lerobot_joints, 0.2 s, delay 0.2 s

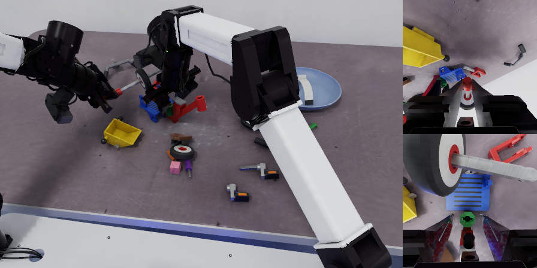R joints 41 146 137 -65 -2 -15, 410 73 39, 15 22 -96, 83 -55 0, 49. L joints -11 83 45 -6 10 -144, 375 198 91, 63 -30 -71, 66 69 30, 16. Camera -250 -122 550, 74 13 -66, 17 -99 -1
{"right_j1.pos": 41.0, "right_j2.pos": 146.1, "right_j3.pos": 137.1, "right_j4.pos": -65.3, "right_j5.pos": -2.4, "right_j6.pos": -14.9, "right_grip.pos": 56, "left_j1.pos": -11.4, "left_j2.pos": 83.3, "left_j3.pos": 44.6, "left_j4.pos": -6.4, "left_j5.pos": 9.6, "left_j6.pos": -144.2, "left_grip.pos": 18}

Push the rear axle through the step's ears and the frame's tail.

{"right_j1.pos": 41.0, "right_j2.pos": 146.2, "right_j3.pos": 137.2, "right_j4.pos": -65.2, "right_j5.pos": -2.5, "right_j6.pos": -14.9, "right_grip.pos": 12, "left_j1.pos": -11.4, "left_j2.pos": 83.3, "left_j3.pos": 44.6, "left_j4.pos": -6.4, "left_j5.pos": 9.6, "left_j6.pos": -144.2, "left_grip.pos": 0}
